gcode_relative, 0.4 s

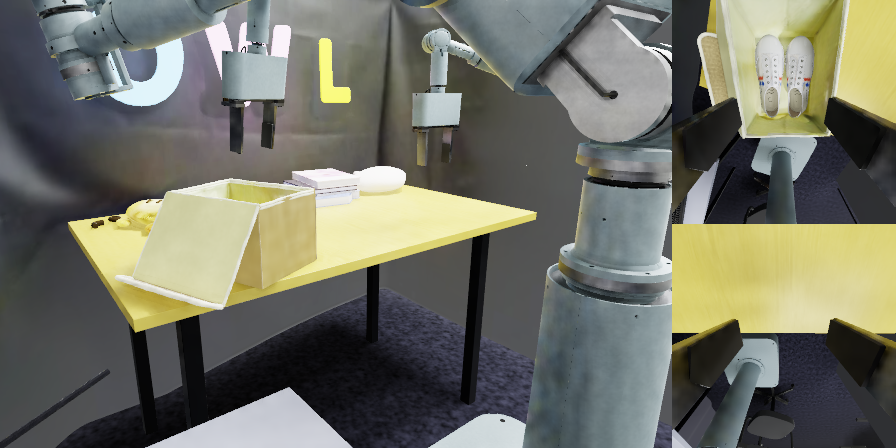R 401 -301 197, -1 1 -100, 1 -100 -1, 88. L 413 233 271, 12 5 -99, 38 -93 0, 85. Camera -455 654 364, 78 -57 -27, -59 -81 -1

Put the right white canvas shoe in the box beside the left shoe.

T1 G91 G1 X0.0 Y0.0 Z0.0 A0.0 B0.0 C0.0 S87.9
T2 G91 G1 X0.2 Y0.5 Z4.7 A0.1 B-0.4 C-0.2 S88.0
